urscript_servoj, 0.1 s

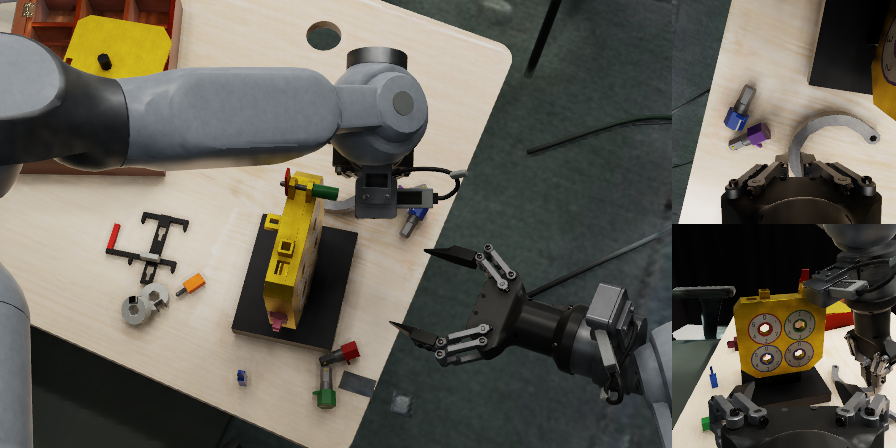R joints -40 61 -6 92 17 -14 -61, 418 81 117, 5 93 -36, 100 -5 0, 90. L joints -20 -55 79 -80 27 -11 57, 572 187 13, 23 9 -97, -37 93 -1, 13. Camera 108 33 1015, 35 15 -92, 40 -92 0
servoj([-0.7063, 1.0694, -0.1083, 1.5983, 0.2911, -0.2460, -1.0729]) # right
rq_move(0) # right
servoj([-0.3460, -0.9536, 1.3852, -1.3958, 0.4740, -0.1927, 0.9993]) # left
rq_move(217) # left

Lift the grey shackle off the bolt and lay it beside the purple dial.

rq_move(182) # left
